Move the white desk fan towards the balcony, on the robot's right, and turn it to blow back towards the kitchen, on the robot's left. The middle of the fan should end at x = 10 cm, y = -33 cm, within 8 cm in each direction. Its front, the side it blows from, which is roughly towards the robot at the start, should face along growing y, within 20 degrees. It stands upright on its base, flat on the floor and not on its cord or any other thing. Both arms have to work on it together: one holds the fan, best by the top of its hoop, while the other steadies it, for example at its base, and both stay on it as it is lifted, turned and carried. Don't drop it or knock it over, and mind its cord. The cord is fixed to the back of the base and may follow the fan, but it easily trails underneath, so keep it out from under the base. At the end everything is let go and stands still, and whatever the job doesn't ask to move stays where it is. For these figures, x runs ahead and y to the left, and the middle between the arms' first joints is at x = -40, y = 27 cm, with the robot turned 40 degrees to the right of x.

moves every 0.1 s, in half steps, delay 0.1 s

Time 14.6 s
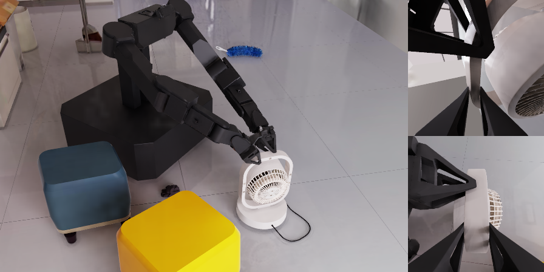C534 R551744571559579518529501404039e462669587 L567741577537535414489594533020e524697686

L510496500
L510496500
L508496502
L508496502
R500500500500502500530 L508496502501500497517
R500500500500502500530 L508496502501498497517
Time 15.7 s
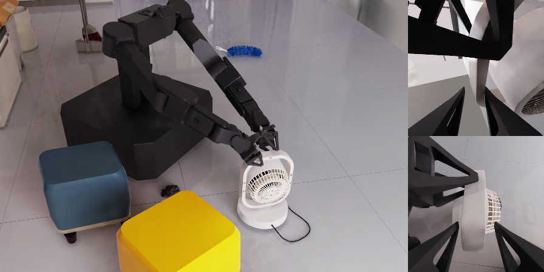C534 R552743571560578518528501404067e462669587 L569739577539534414490594533036e524696686

L496506501
R498502497 L496506501
R479480487 L485494525
R464458483 L474482551
R465452485 L474468547493506497500
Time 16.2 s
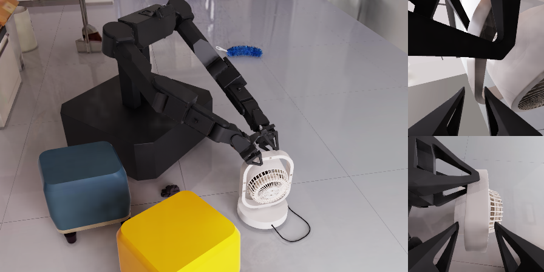C534 R548742570558579518528501404067e458668585 L569738581540537416490593536036e526699691

R470440489 L467460554494506499500
R467436498 L455446555494504499500
R460424498 L450434558492506498500
R457418483 L454434560493506500500
R478444493 L470456537493504500500
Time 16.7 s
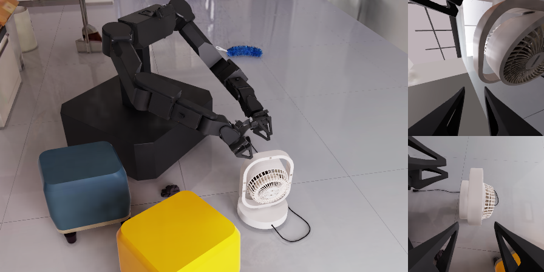C534 R538728566558580517528500404067e445661577 L563729596540536416491593536036e532709710

R498472504e480498492 L482476512493504500500
R506490508e494508499 L487502502e503498505
R506492508 L489508502
R500506510 L492508503
R501506509 L497508507
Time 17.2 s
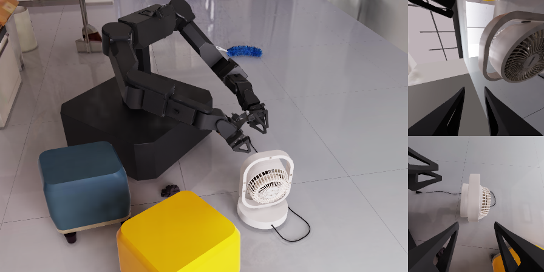C534 R538723566560578517528500404067e440658574 L560726597538534414491594533036e533710714

R501504504 L499504506
hold
hold
L497502499
hold
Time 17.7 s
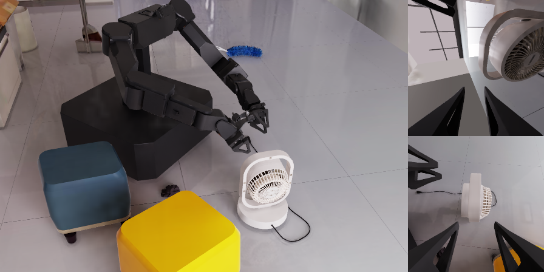C534 R538724566560578518528500404067e440659574 L561726597539534414492594533036e533710715

hold
hold
hold
hold
hold
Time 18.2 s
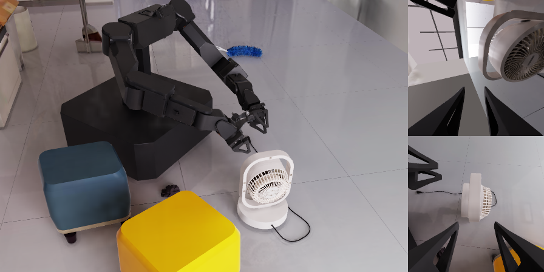C534 R538724566560578518528500404067e440659574 L561726597538534414491594533036e533710715

hold
hold
hold
hold
hold
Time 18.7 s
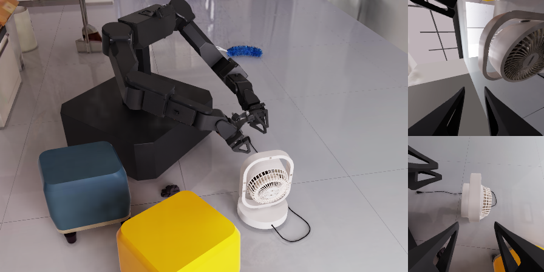C534 R538724566560578518528500404067e440659574 L561726597538534414491594533036e533710715

done
